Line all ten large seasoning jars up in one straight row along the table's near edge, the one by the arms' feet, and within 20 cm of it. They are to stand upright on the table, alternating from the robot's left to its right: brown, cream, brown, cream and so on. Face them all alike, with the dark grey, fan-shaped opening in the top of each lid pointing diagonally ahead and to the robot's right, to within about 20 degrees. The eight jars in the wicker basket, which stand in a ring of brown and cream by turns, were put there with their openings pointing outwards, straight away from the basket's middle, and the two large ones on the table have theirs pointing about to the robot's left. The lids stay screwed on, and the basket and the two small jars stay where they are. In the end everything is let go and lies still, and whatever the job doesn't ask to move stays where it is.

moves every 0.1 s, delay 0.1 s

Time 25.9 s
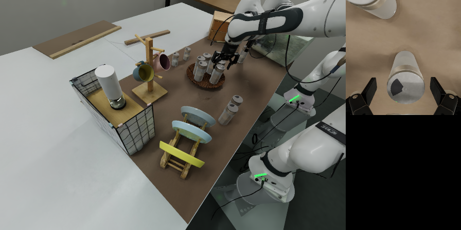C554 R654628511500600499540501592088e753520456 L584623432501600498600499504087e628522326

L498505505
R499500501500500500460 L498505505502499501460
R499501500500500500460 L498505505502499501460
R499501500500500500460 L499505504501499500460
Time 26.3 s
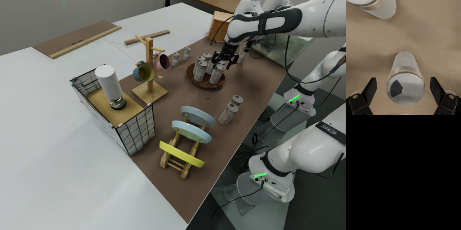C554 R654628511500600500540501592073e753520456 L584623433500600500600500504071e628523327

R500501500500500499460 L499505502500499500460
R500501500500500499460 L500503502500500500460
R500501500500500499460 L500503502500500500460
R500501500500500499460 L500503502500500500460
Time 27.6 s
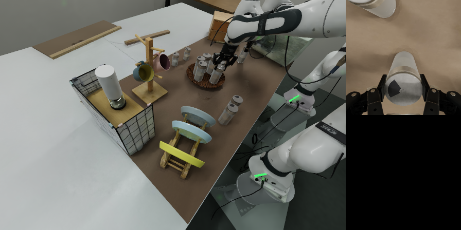C554 R656626510501600499543500590057e754520454 L584622433500600499600500504057e629522326

R530469473501545502490 L513454475500483500490
R536476468501558502490 L519462464501466500490
R539482465500566502490 L524472457501451499490
R541485464500571503490 L528482452501440498490
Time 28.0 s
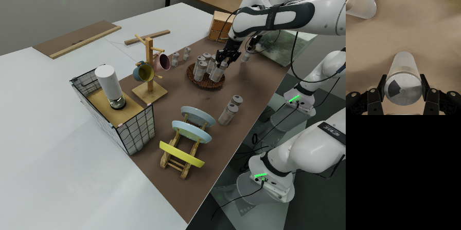C554 R662621505502600501582498557057e761518449 L586615428499600500594502533057e632520320

R541487464500573503490 L529488449501435498490
R541488464500574503490 L529491450501432499490
R540488464500574504490 L528492452502431500490
R540488465500574504490 L527492454503430500490
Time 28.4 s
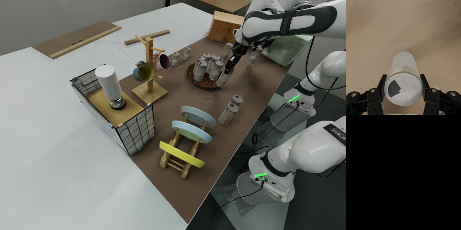C554 R672620496503600501599497486057e771518439 L593615415500600497552502585057e639518311

R540489465500575504490 L527492455503430501490
R540489466500573504490 L526492455503430501490
R540490466500571503490 L525492455503430502490
R539493467501557503490 L524493455503432502490
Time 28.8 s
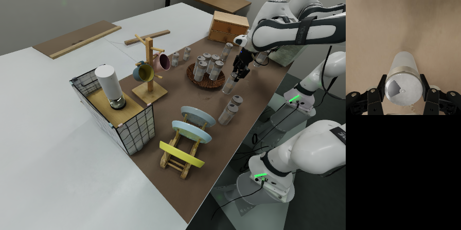C554 R682619488503600500563498422057e779520428 L599617404501600497482503598057e648517301

R538496468501543504490 L522494455503434502490
R533505471500526504490 L521497456503449502490
R529513475500515504490 L520501456503462503490
R520516482499508504490 L515508461503478502490
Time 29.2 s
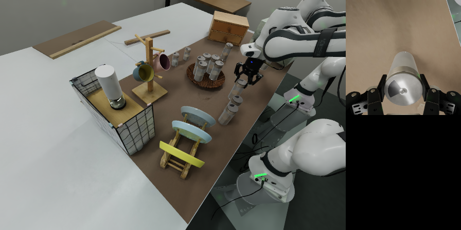C554 R692621481504600501534500406057e786524417 L605619392502600497431504573057e658519292

R511516487499505505490 L511515466503488502490
R502511492499504506490 L505515477503494502490
R497508494499503506490 L502513486503497502490
R495504494499502506490 L501507494503498502490
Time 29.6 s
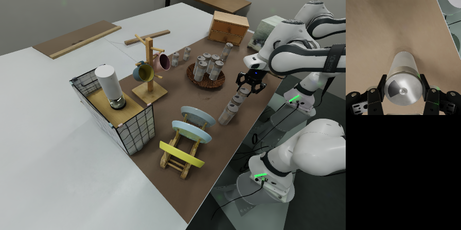C554 R696626479505600501532499405057e789526414 L608625384501600497425503566057e664521286

R494502494499502505490 L501502498503499501490
R493501494499502505490 L502500499
R493500494499502505490 L502501499
R494500494499502505490 L502502499
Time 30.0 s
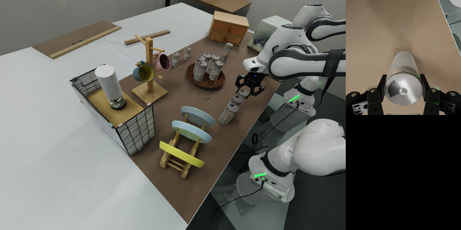C554 R696627479505600501532500405057e789526414 L607626383500600499424501565057e664522286

R494500494499502505490 L503503499
R494500494499502505490 L503503498
R494500494499502505490 L503503498
R497500495499502504490 L503503498
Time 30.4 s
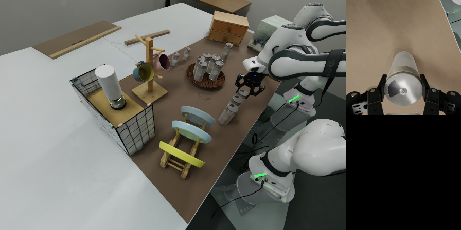C554 R694627479503600501531500405057e789526414 L607626384500600499424501565057e664522285

R499500496499501503490 L503503498
R500500497 L503503498
R500499498 L503503498
L503503498
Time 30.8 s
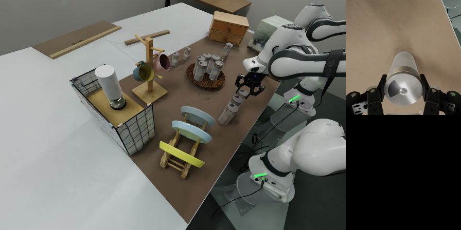C554 R694627478500600500530500405057e790526413 L607626384500600499424500565057e664522285

L503503498
L503503498
L503503498
R500499501500499500531 L503503497501500500530
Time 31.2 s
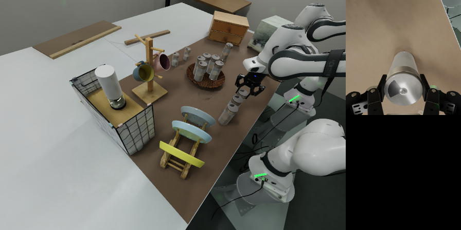C554 R694627477500600500530500405057e790527413 L607626384500600499424500565057e664522285

R500499501500499500531 L503502497501500500530
R500499501500499500531 L503502497501500500530
R500499501500499500524 L503501498501500500523
R500500501500499500512 L502498499501500500511
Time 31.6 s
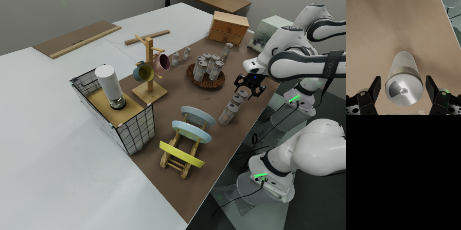C554 R694627477500600501530501405087e790527413 L608628383500600499424501565087e665522286

L500496500
L500495500
L500497499
L500498499
